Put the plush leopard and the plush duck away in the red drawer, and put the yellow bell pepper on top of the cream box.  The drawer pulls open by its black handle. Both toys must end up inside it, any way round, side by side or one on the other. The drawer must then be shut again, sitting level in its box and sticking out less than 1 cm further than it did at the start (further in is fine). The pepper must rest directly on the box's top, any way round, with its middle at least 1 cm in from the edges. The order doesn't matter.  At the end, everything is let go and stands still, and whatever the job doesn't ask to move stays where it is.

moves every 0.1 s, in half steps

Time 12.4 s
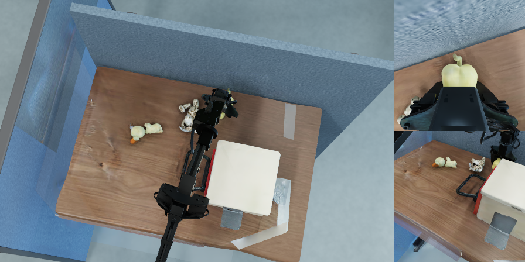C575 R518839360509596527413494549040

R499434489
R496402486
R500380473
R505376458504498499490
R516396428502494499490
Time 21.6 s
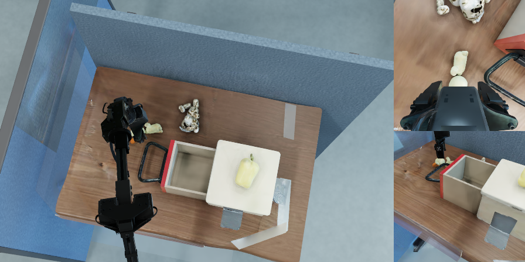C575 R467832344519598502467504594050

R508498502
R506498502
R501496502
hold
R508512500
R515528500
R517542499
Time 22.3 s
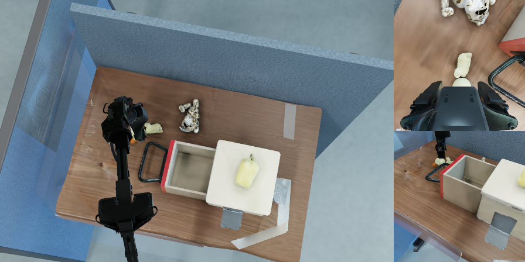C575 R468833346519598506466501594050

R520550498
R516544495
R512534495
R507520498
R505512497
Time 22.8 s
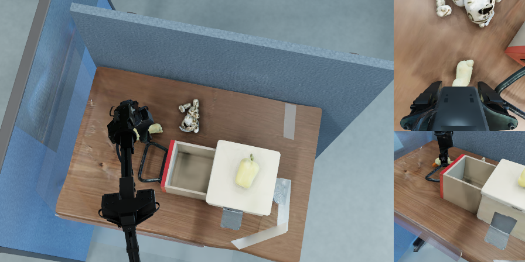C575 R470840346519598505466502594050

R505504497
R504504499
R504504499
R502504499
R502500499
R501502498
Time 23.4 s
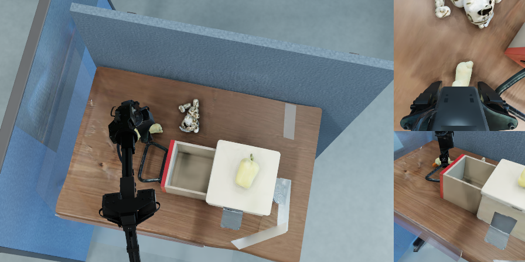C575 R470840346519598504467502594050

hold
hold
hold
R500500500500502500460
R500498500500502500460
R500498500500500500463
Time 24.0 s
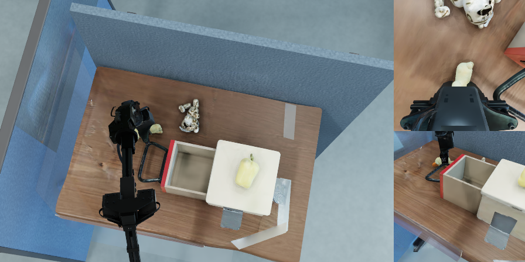C575 R470841346519598504467502594019

R498498499500500500481
R500498500500500500482
R500498500500500500483
R498482499500500500483
R496466499
R492432498
R491402495
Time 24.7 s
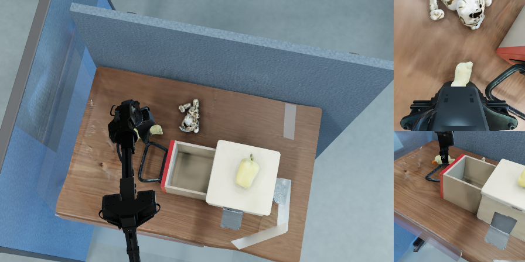C575 R471835344520598500469506595017

R510384480502494507490
R533386462503490511490
R560410441504490516490
R592442424501488517490
R605460417499492516490
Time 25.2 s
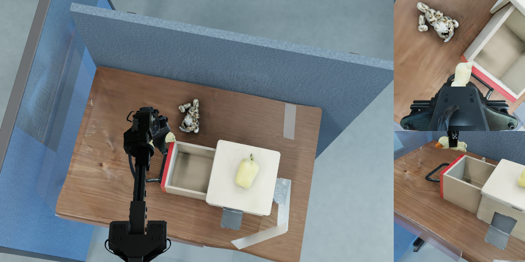C575 R482815331510599501454504589017

R606468420501494517490
R590480433502496515490
R573488445501500511490
R544504467502500507490
R521518486
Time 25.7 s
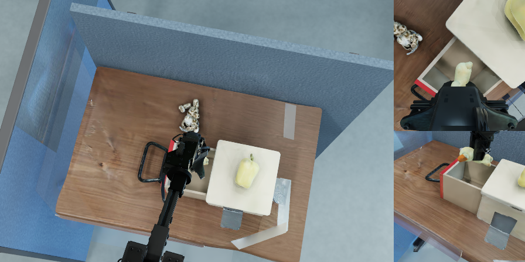C575 R499813318501600501449500586017

R506514495
R498504499
hold
hold
R498516499
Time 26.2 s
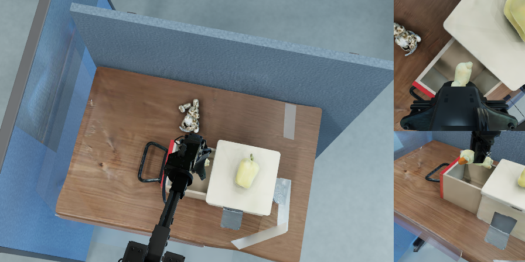C575 R499814318501600502449499586017

R500532500
R499546498
R499556498
R499564496
R499564496
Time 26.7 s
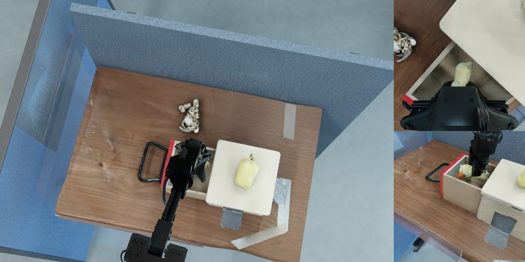C575 R500825318501600504449497586017

R499560496
R501558496
R499544496
R500532494
R499516498
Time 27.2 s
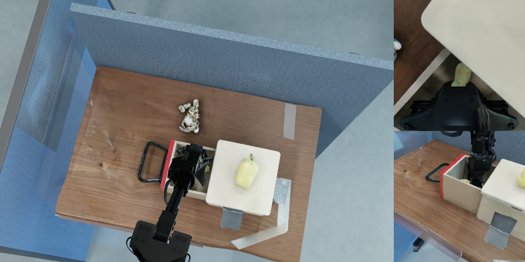C575 R500836318501600503448498586017

R501508498
hold
hold
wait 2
R500500500500500500529
R498500499500500500529
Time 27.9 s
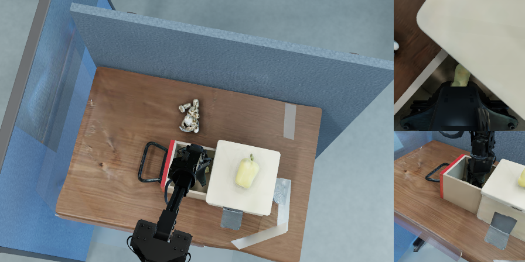C575 R500836318501600503449498586031

R498484499500500500522
R500468500500500500505
R499434502
R499404502
R500396515504490499500
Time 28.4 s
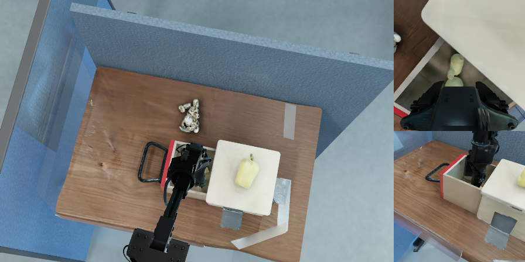C575 R500826316499600498448501585045

R499400531507482498500
R496440560504462499500
R493476584502442499500
R488506599500432500500
R486532600496426501500
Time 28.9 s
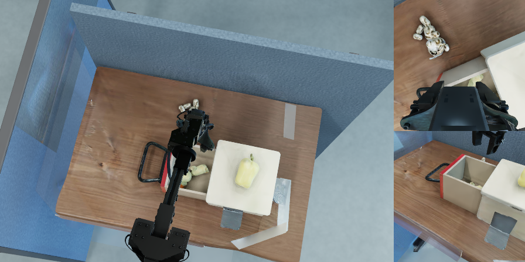C575 R501814334501600504415499553045

R485548598498430499500
R485562590496436501500
R486572559494456500500
R488580534496478501500
R490560514498490501500
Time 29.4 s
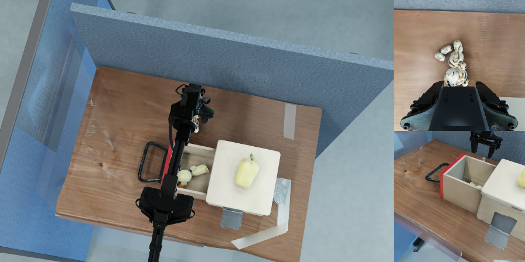C575 R500828350500600500401500516045

R494544505
R495520503
R493504502
R493496502
R493496502
R494494505
R494496505
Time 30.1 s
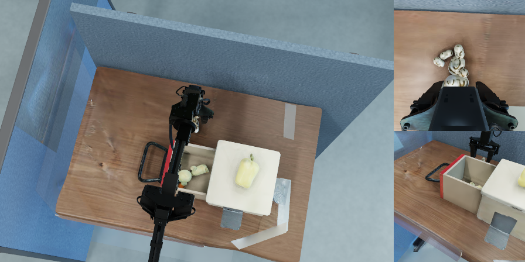C575 R500832351499600501401499515045

R495498503
hold
hold
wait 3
R498512501500500500506
R495524503500500500506
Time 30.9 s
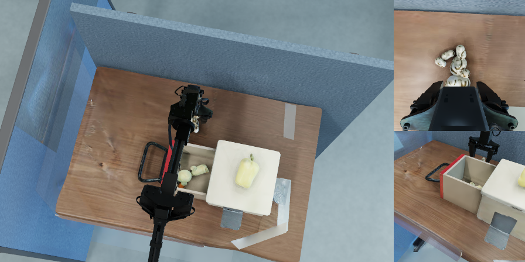C575 R499832351499600501401499515047

R495534503
R496544501
R498536499
R499528498
R498516499
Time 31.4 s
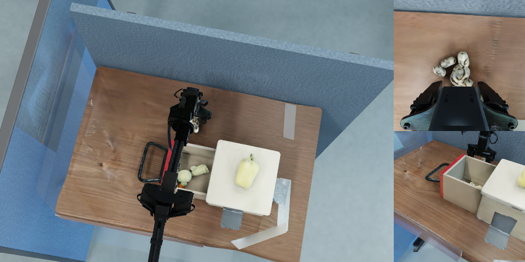C575 R499839352500600503401499514050

R498508499
R500504500
R500502500
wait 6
R500500500500500500460
R500500500500500500460
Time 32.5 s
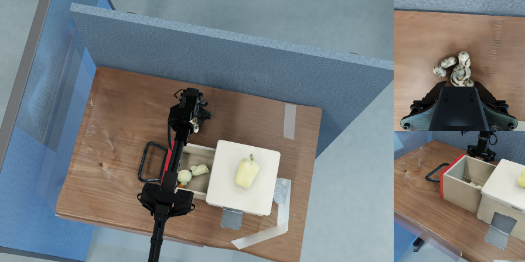C575 R499839352500600502401499514035

R500500500500500500464
R500500500500500500467
R500500500500500500468
R500500500500500500468
R500484500
R498468499
R500432500501498498490
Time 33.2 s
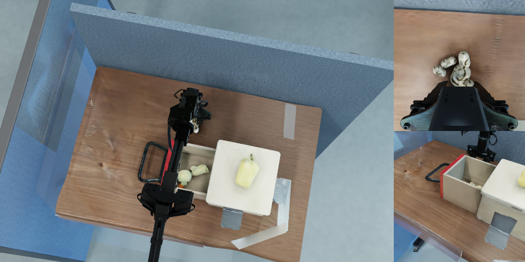C575 R499839351499600500401499514033

R501406496
R503390476502478499490
R507382456507460498490
R510404426505446497490
R512434405502434499490
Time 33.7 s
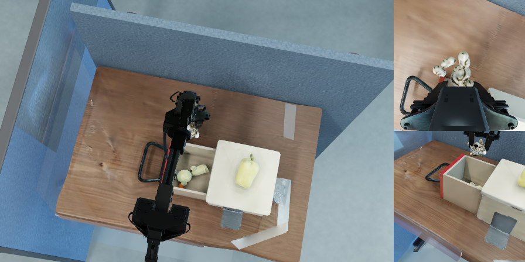C575 R497818340499600498403498477033

R512456399504432499490
R517466396504432499490
R519476412504446499490
R515484429505458497490
R513500458503476497490
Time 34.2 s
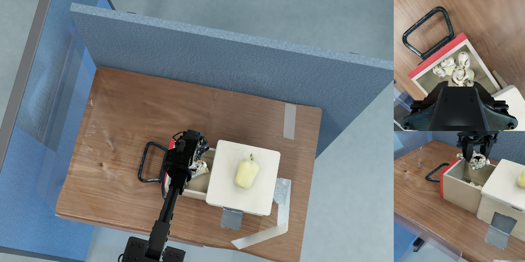C575 R499815319498600499427498431033

R510510482502494499490
R508508494
R507500496
R509496499
R507496498
R507496498
R507496498
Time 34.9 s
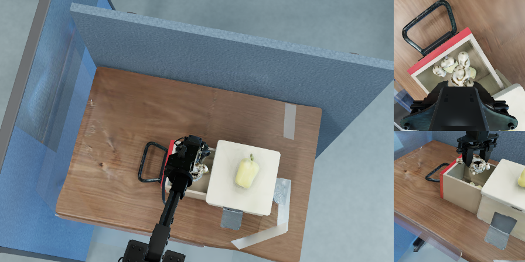C575 R499817317499600500429499430033

R504498499
R502498501
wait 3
R502518501
R504536501
R503554497
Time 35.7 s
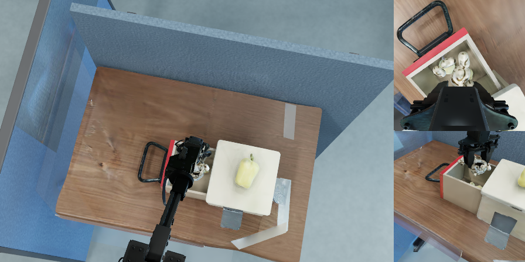C575 R500818318500600504429503430033

R501562498
R499556496
R497544495
R499524498
R499510498
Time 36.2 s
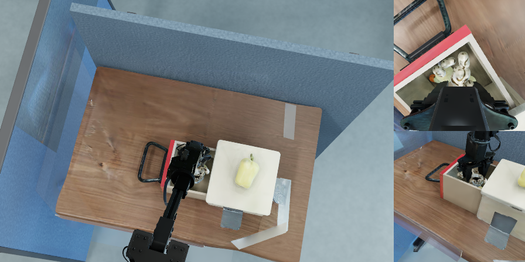C575 R500828318500600503429502430033

R499504498
R501504498
R501504498
R501504498
R499504498
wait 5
R500500500500498500514
R500498500500500500514
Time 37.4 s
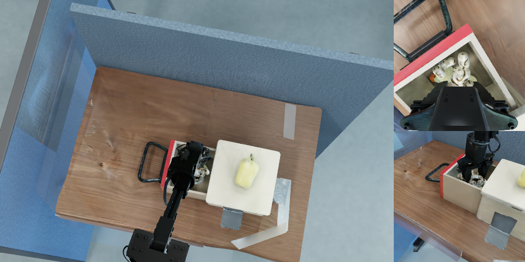C575 R500828318500600502429501430039

R500482500500500500511
R500466500
R490438505501510498500
R481416507501518498500
R451430516504540499500
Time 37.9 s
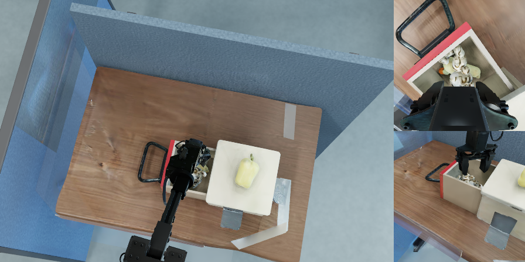C575 R499820316498600498420498441045

R423454520505562497500
R404478521501566498500
R395492522500566500500
R397508521500566500500
R400522519501564498500
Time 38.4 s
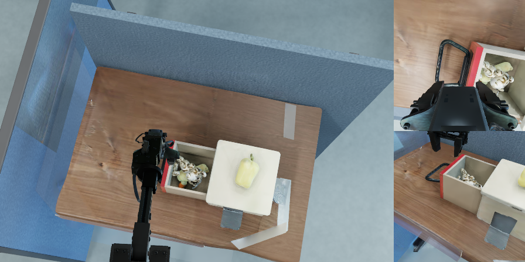C575 R478816321498600501400498509045

R424554514502540499500
R447586509500518500500
R475586499496508499500
R492578493
R495556496
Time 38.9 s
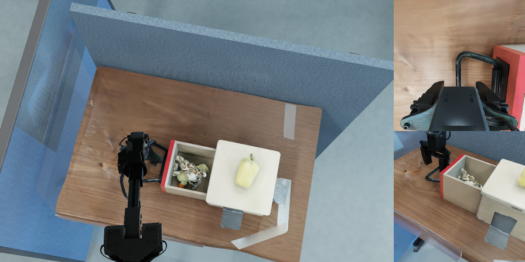C575 R470833324498600504403498524045

R495538496
R497518497
R496504499
hold
hold
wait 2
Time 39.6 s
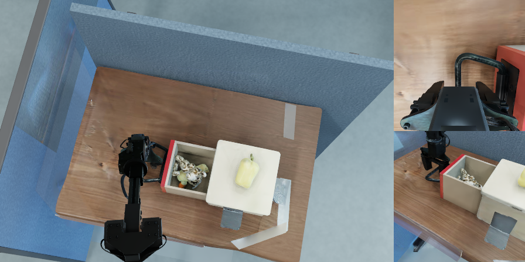C575 R470836324499600503403498524045

hold
hold
hold
hold
hold
R500500500500500500460
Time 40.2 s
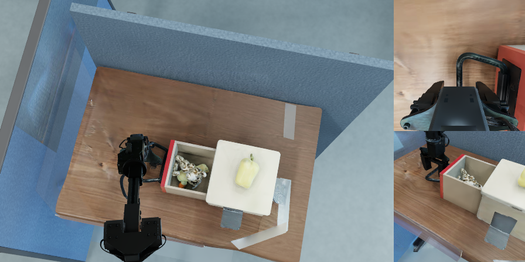C575 R469836324499600503403498523038

R500500500500500500460
R502500501500500500469
R502502501499500502489
R516500496499500502492
R533498494500502500492
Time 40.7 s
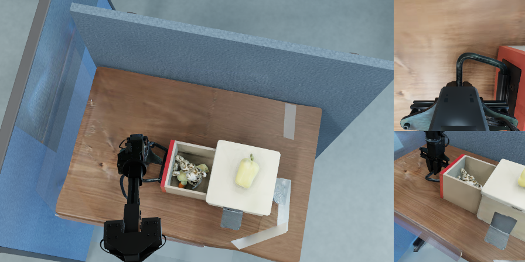C575 R469836324499600503403498522008

R552498489500502500492
R574498485
R587500483500506500492
R591498482500508500492
R587498481498508499492
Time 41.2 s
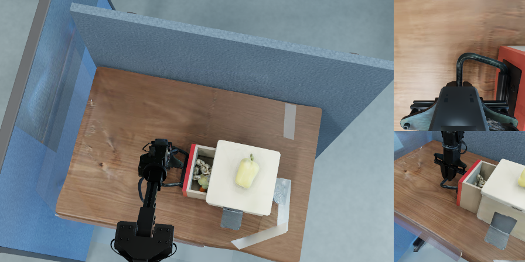C575 R482836321499600503402498521009

R585498482500508500492
R568498483
R552498487
R531498493
R516500495
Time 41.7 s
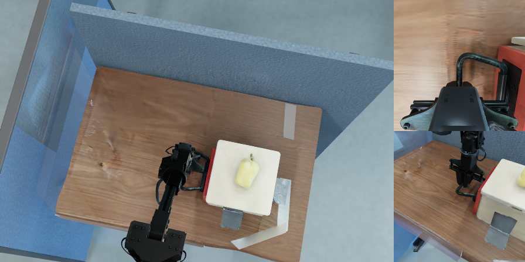C575 R494836319499600503403499523008

R511500497
R511498497
R509498497
R511498497
R509500497
R507500496
hold
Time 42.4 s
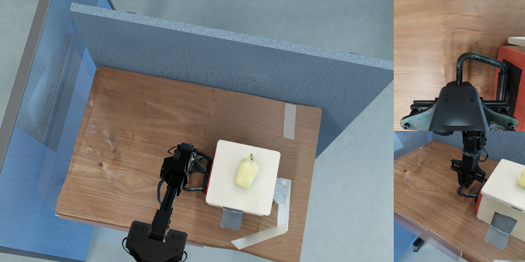C575 R495836318499600503403499523008

hold
R500502500498500499540
R500500500500500500540
R499484502500500500533
R495470503500498500514
R487440509
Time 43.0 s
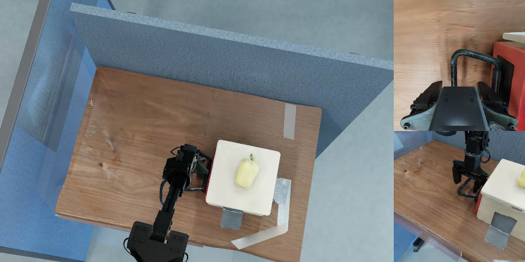C575 R497835316499600499403499525050

R482416511
R465414519504496499500
R452424521504496499500
R451448516504494499500
R458464514504494499500
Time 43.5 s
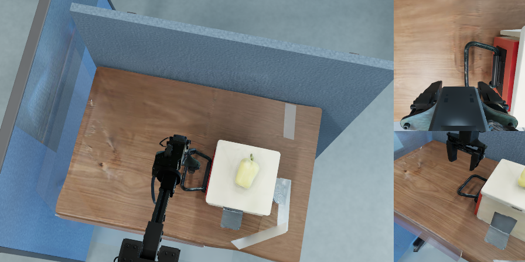C575 R491819318498600499403499525050

R472480508
R483488507
R488494505
R488494505
R488496505
R488496505
